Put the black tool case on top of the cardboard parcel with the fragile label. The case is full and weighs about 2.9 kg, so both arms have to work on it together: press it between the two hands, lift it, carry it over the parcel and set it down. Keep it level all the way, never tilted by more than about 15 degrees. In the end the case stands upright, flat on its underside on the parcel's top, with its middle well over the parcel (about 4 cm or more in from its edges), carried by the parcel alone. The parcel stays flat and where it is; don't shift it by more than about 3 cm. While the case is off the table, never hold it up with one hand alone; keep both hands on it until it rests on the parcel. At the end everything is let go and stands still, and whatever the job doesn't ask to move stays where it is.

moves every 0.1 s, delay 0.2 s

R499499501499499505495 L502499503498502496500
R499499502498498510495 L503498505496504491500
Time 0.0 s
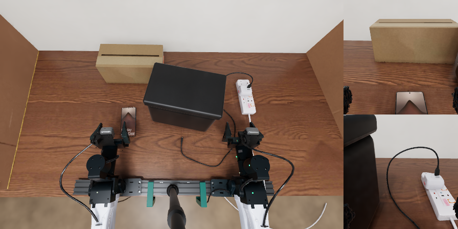C569 R570651298502509600600494498093 L440658301497512599600502503094

R497497503496496516493 L507494509494507485492
R496493504496494520495 L511483512496510481492
R492485506497492523494 L517473517497512478492
R489478507499491525500 L520472520497513477495
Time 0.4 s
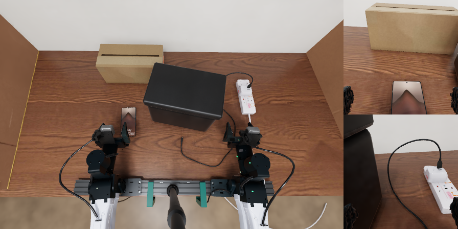C569 R572655299500518598600508499085 L440662304503524597599489500086

R487475508500491525493 L521472522496513477493
R487475508500491525495 L520472522496512476495
R488476508499491525493 L519471523497511476494
R489476508499492525495 L519471524497511476495
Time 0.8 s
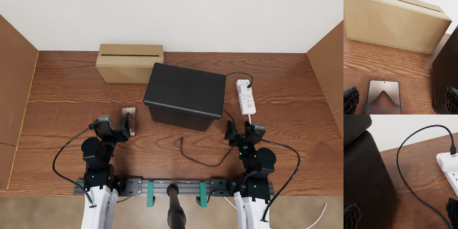C569 R570653301491521597596529503078 L445660309518531594595469492079

R489476508499492525493 L519471524496511476493
R489475508499492525495 L518470524496511477495
R490476509499492525493 L518471523496511477494
R490476509499492524495 L517469524496511477495
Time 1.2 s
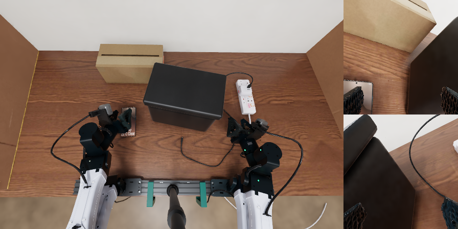C569 R569651303481523595586552505069 L451659317534535587584447489071

R490476508498492524493 L518470524495511476493
R490476508498492524495 L517471524495511476495
R491475509499492524494 L517471523495511476494
R492476509498492524500 L518472523494511477495
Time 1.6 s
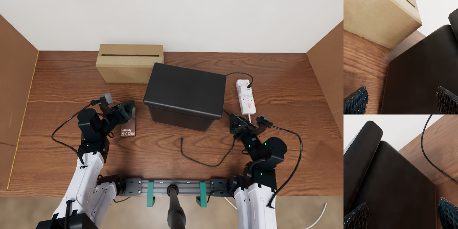C569 R567649305470521593570571506061 L456655324549533581569428488063

R492478508497492525493 L518472523494511477493
R492477508497492525495 L518472522494512477495
R492477508497493524493 L519473522493512476494
R493478508497493524495 L519474521492513476500
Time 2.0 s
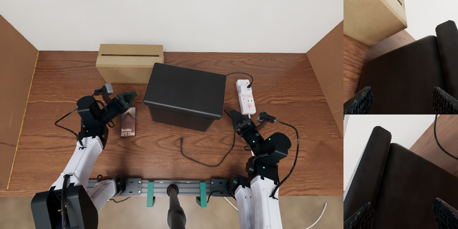C569 R566646308459516590547588506053 L461651333563526573548413490054

R494479508497493523500 L519476519492512477500
R495481507496494521500 L518478516493511480500
R496483506496495518500 L516480513493510483500
R498483505499496512500 L511482508495508488500
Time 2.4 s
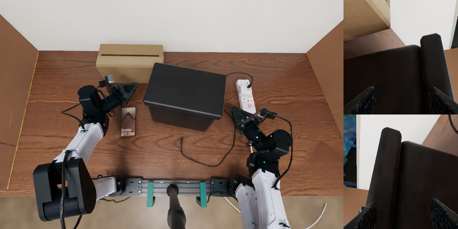C569 R564645310452511587528596503049 L465648339573518566530405493051

R498482505500496510500 L509483507496508489500
R499483505500497510500 L509482507498507489500
R499484505500497511500 L509483508497508488500
R500485505500497511500 L509486507495508488500
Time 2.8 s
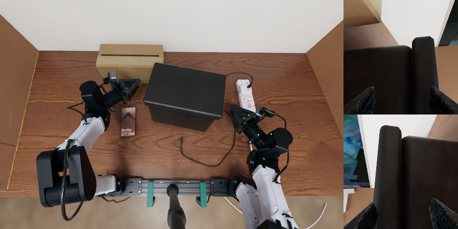C569 R563643311448507585515599501049 L468646342579511561516401497051

R500488504498496513500 L508486508494508487500
R500490504497496515500 L508486508494509486500
R499493502497496511500 L507487505495508489500
R500497501496498508500 L506491502495506493500
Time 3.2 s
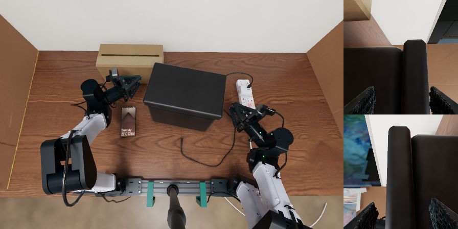C569 R563640313445501584503600501049 L469644345583504556504400500051

R500497500498499504500 L505490501497504496500
R501496501 L504488502501503498500
R501496501 L503488502502503499500
R501496501 L503489502503503500500
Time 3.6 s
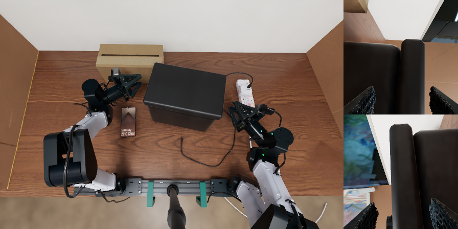C569 R563640313444501583498600498049 L470644344584503554500400506051

R501496501 L502492502
R501496501 L502496501
R501497501
R501497501
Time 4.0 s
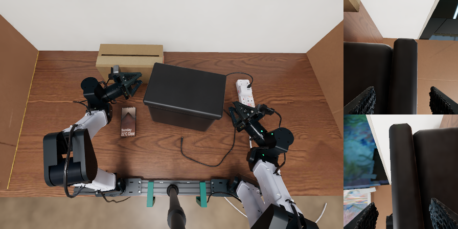C569 R563640313444501583497600497049 L471642345585502552500400503051

R501497501
R500497501
R500497501
R500497501
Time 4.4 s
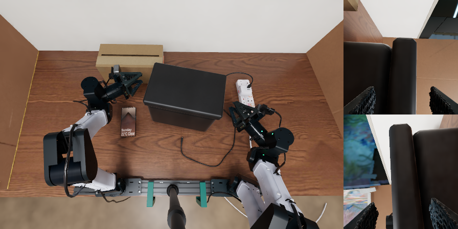C569 R563640313444501583497600497049 L471642345585501552500400503051

R500498501
hold
hold
hold
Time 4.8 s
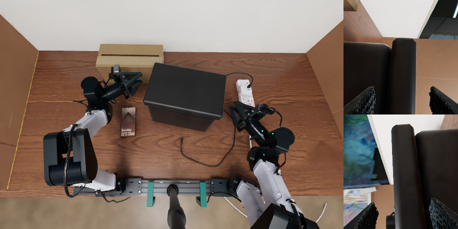C569 R563640313444500583498600498049 L471642345585501552500400503051

hold
R494501505 L508499502
R489502510 L516499503
R485503514 L523498505
R486503516 L522499508499497500500
R487502515 L519499509499496500500
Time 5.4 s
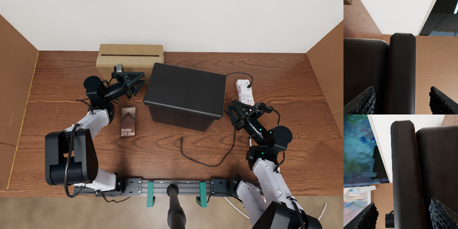C569 R559640315442500581497600498049 L477641344587501549500400503051

R487501515500503499500 L516500510499495500500
R487500511501502499500 L514501506499497500500
R488500507501501499500 L515501502500499500500
R492494504 L515494500
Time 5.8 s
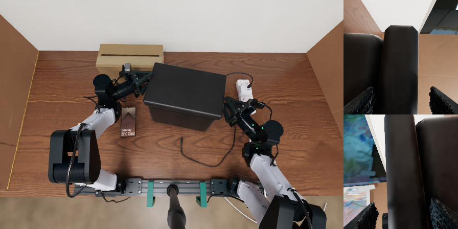C569 R554640319441500581497600497049 L482641346587502550500400503051

R494488502 L516488498
R492488500501499499500 L518487495500503500500
R489487499503497499500 L520486491501505500500
R488490499503497499490 L520489489502505500489
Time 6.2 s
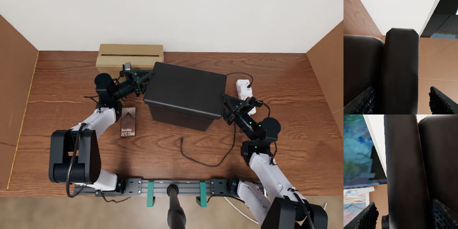C569 R553640320443502582497600495049 L483641347585503552500400506051

R488493499503497499490 L520492488503506500489
R489492498504497499494 L520491487504506499494
R490492498505496499460 L518491487505507499460
R492493497505497499460 L515492487504506499460
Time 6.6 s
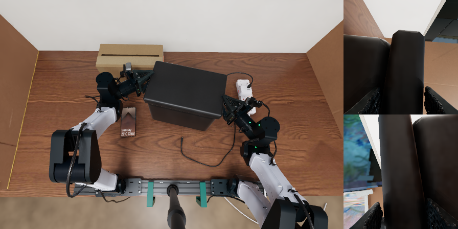C569 R553641320444504583497600494040 L483642348584505554501400508041

R493494497505497499463 L514492488504506499464
R493494496504497499463 L514492487504506500464
R493494496504497499463 L514492487504506500464
R493493496504497499490 L514492487504506500490
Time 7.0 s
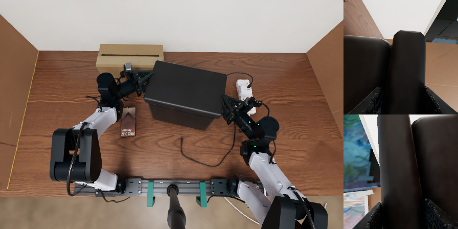C569 R554642321444503583497600494038 L483643349584504554500400508038

R493493496504497499490 L514492487504506500490
R493493496504497499490 L514492487504506500490
R493494496504497499490 L514492487504506500490
R493494496504497499490 L514492487504506500490
R493494496503497499490 L513492487503506500490
R493494496503497499490 L513492487503507500490
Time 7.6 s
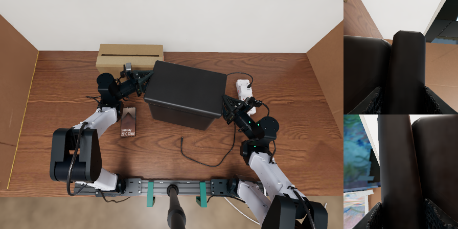C569 R554642321444503583497600494038 L483642349584504554500400507038

R493494496503497499490 L513492487503507500490
R494494496503497499490 L513492487503507500490
R494495496503497499490 L513492487503507500490
R494495496503497499490 L513492487503507500490
R494495496502497499490 L513492487503507500490
R494495497502497499490 L513492487503507500490
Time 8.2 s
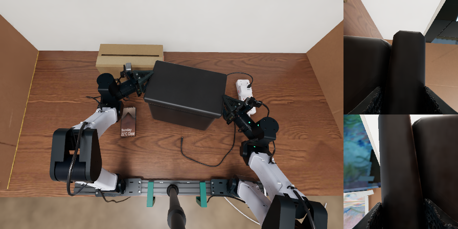C569 R554642321444503583497600495038 L483642349584504554500400507038

R494494497502497499490 L513492487503507500490
R494495497502497499490 L513492487503507500490
R494495497502497499490 L513492487503507500490
R495481498505497499490 L509478491506505500490
R496467500508498499490 L506464494509504500490
R496455499510498498490 L506450492511504500490
R496444499512497498490 L506437491513504499490
R496441500514497498490 L506434489515504499490
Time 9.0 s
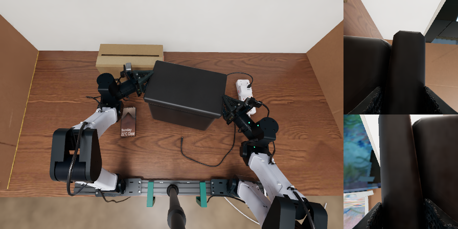C569 R553641320445504584497600494038 L483642349584505554500400508038

R496439501516496498490 L505430489517503499490
R496440500516496498490 L505431489518503499490
R496441500517496498490 L505431488518504499490
R496441500517496498490 L506431488518504499490
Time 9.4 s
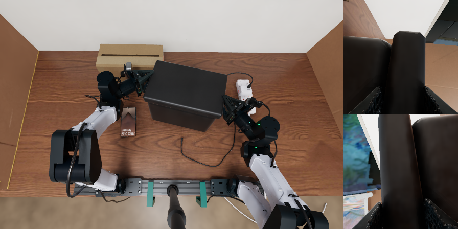C569 R553641320445506584497600491038 L483642349584506554501401511038

R496441500517496498490 L506431488518504499490
R496440500517496498490 L505430488518504498490
R496439500517496498490 L506429488518504498490
R496438499516496498490 L506430488517504498490
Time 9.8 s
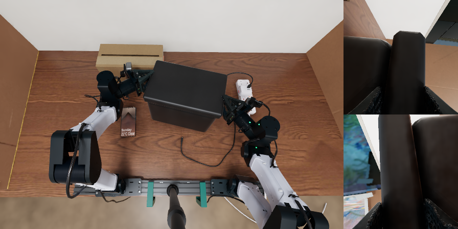C569 R553640320445506584497600491038 L483642349584507554501401511038

R495442498514496498490 L505435488515504499490
R495447497510496498490 L505443488511504499490
R495451497508496499490 L505448488509504500490
R495445497508496499490 L505442488509504500490
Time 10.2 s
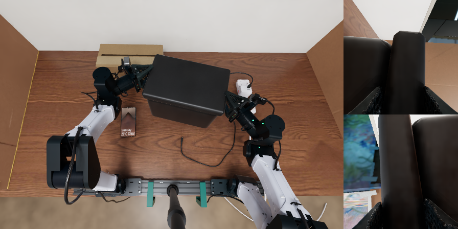C569 R553632321445502584498600496038 L483633349584504554500400506038

R495437496509496499490 L505432488510503499490
R495424495510496498490 L505419487512503499490
R495430495512496498490 L505423486514503498490
R495426494513496498490 L504419485514503498490
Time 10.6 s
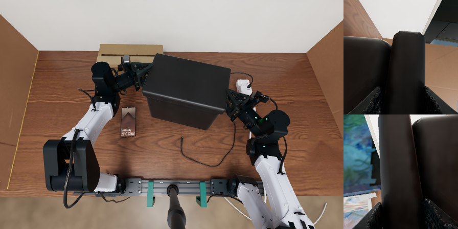C569 R553628321446508584497599489038 L483630350584508554501401513038

R495425494511496499490 L504418485512503499490
R495437493510496499490 L504430485511503499490
R495432492511496499490 L504424484513503499490
R494426492510496499490 L504419484511503499490
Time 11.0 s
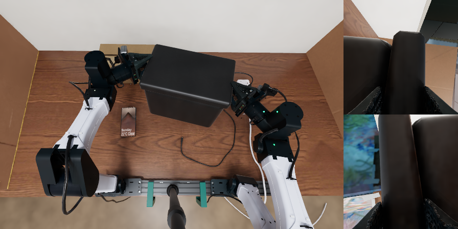C569 R554616322446507584497599490038 L484618351584507554501401512038

R494434492510495499490 L503427483512503499490
R494428493512495498490 L503420483513502498490
R494431494510495498490 L502424484511502498490
R494431495508495499490 L502426485510502499490
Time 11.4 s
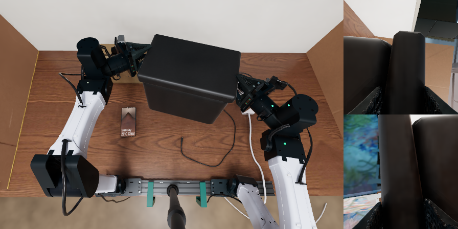C569 R554605321446506584497599490038 L484607351585507553501401512038

R492438500508494499490 L499432489510501499490
R490447505508494499490 L497442493510501499490
R486463513506493499490 L492459500508500499490
R482476519504493499490 L489473505506500499490
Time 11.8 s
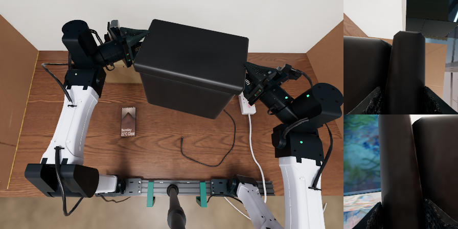C569 R553591322445504584497600494038 L483592350584505554501400508038

R477483527503492499490 L483481511505499500490
R474483532504491500490 L480480514506499500490
R471478534506491500490 L477474514508498500490
R470474532507490500490 L476468512509497500490
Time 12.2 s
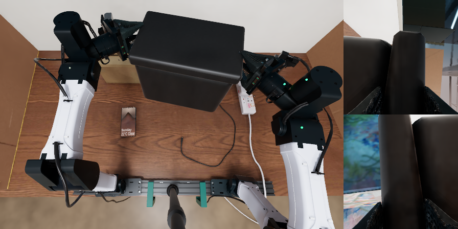C569 R549591331442506581498600491038 L478593357581507558500401511038

R473471525508491500490 L480465507509498500490
R473470525508491500490 L480464507510498500490
R471471527508491500490 L480466508510498500490
R472472525507491500490 L481467507509498500490
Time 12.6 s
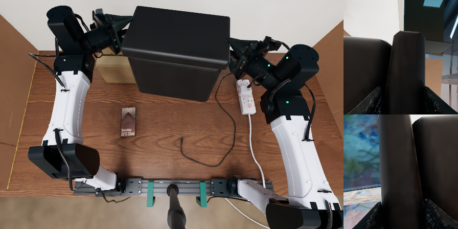C569 R542592343437506577498600491038 L470594365578507562500401511038

R471473526507491500490 L481468508509498501490
R471472527507491500490 L481467509509498501490
R473471523507491500490 L483466506509498501490
R471474523508491500490 L483469506509498501490
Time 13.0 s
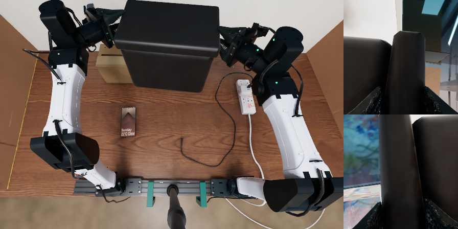C569 R536592355432506573499600490038 L462594372574507567499401512038

R471477523508491501490 L483472507509498501490
R471478522508491501490 L484473506510499501490
R470480523507491501490 L483476506509498501490
R469480523508491501490 L483476507509498501490
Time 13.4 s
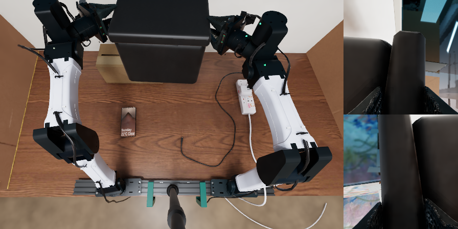C569 R529594367428506569499599490038 L454596380570507571498401512038

R471477520508491501490 L485473505510499502490
R470476520509492501490 L485472506510499502490
R469476520509491501490 L485472506510499502490
R476472509509493501490 L491468499511500502490
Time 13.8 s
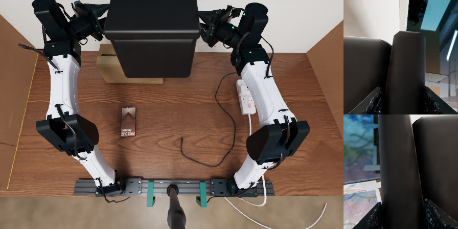C569 R521599380424507564500599489038 L446601388565508576498401513038

R477472505509493501490 L494468496510501502490
R478470505509494501490 L495467496510501502490
R479470505509494501490 L496466496511501502490
R479475502509494501490 L496471495510502502490
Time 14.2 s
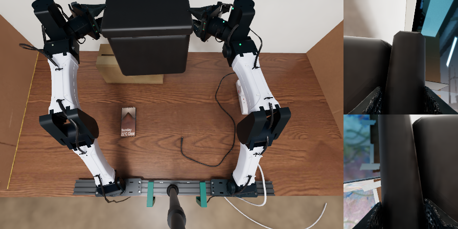C569 R517601387421507561500599489038 L442603392562508578497401513038

R483481496508495501490 L500477493509503502490
R486486493507496501490 L504481492509504502490
R487495492505497501490 L505490492507504502490
R487507493503497500490 L504501493505504501490
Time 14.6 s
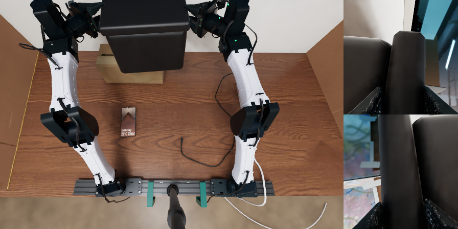C569 R515602391420505559500600491038 L439603394561506579497401510038

R488516493500497500490 L504510492503504501490
R488523493498497499490 L505517492500504500490
R488533495496498498490 L505526495497503500490
R488543498493498498490 L504536497495503500490
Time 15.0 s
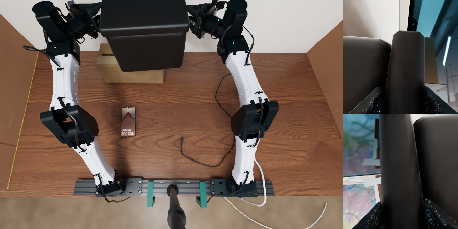C569 R515603391419500558498600497038 L439604394561501579497400504038

R488546500491499497490 L504541500494503500490
R488550502490499497490 L504546503492503500490
R488553504489499497490 L504550505490503500490
R488556505488499497490 L503555506489503500490
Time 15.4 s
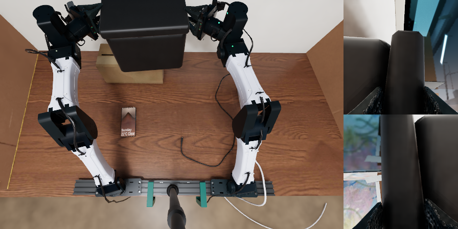C569 R515603389418497558497600501038 L439603393561498579497400500038

R488555505487499496490 L503554506489503500490
R488555506487499496490 L504554507489503500490
R488555506487499496490 L504554507489503500490
R488555506487499496490 L503554507489503500490
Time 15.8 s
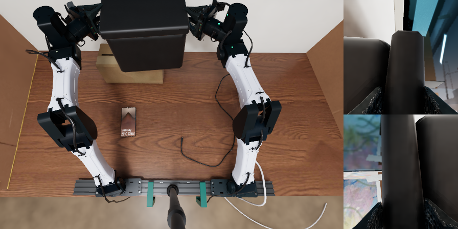C569 R515603389418496558497600502037 L439603392561498579497400500038

R492537504490501497528 L500537503492501501529
R496519502493502498528 L497519500495500502529
R496519502493502498525 L498520500494500501526
R495528504491501497506 L498530504492501500507
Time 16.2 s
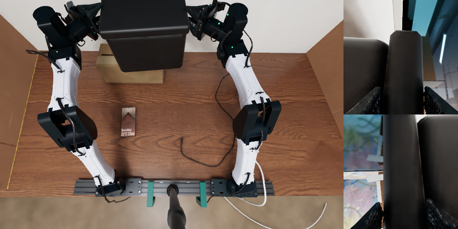C569 R515600389419495558497600504059 L439600392561496579499400496060

R495531506490501498500 L497533505491501499500
R495531506490501498500 L497533505491501499500
R496531506489501499500 L497533505491501499500
R504531506489501499511 L489533503491500499511
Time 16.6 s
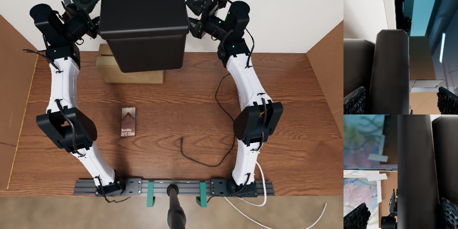C569 R515600388419495558498600507064 L439600391561496580499400496066

R512531506489501499511 L481533502491500499511
R520529503489500499524 L474530497491500499524
R525528501489500499519 L470529495491500498519
R528529501489500500510 L469526495492498498510
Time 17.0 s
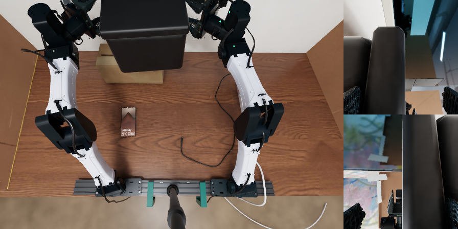C569 R515598387419495559499600507082 L438599390562497578500400496084

R530530505489502500500 L470520496494497499500
R532528509489504500500 L468516497495494499500
R532526511490505500500 L466511498496493499500
R533524511490506500500 L466509498497491499500
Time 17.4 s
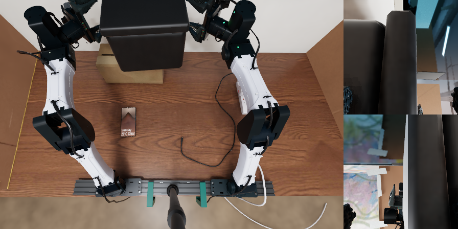C569 R516598383416496554499600505092 L437602387567500574499400501093

R534523512491507501500 L466509499497491499500
R536521513492508501500 L466508499497491499500
R538519515492509501500 L466508500497491499500
R537517516493509501500 L468510501497491499500
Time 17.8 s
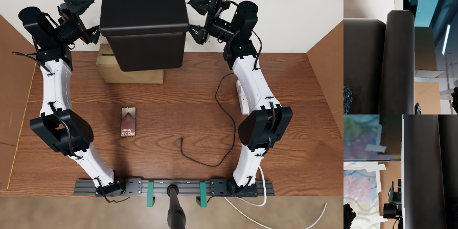C569 R517599381414498551499600503092 L435601385568500574499400501093

R535515517494510501500 L470510503497491499500
R533516517494510501500 L472510504497491499500
R532517518494510501500 L472510504497490499500
R532517519494511501500 L472510504497490499500
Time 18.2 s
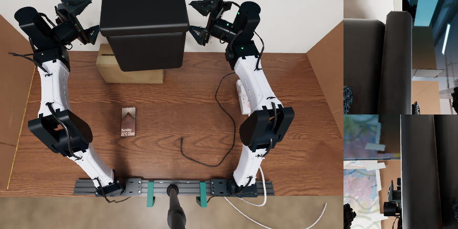C569 R518599380414498551499600502092 L434601384568500573499400501093

R532517519494511501500 L472510505497490499500
R528515516495509501500 L476510505497491499500
R518510512496507500500 L484508505498493500500
R507507508498504500500 L492506504499496500500
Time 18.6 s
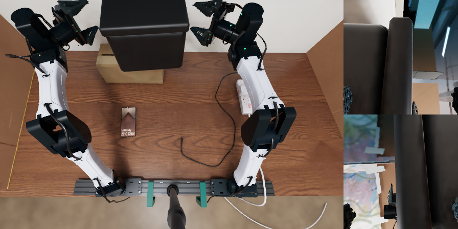C569 R524601382416500555499600499092 L429602384565501576498400503093

R501505505 L497503503
R500504503 L498502502
R499504502
R499504502
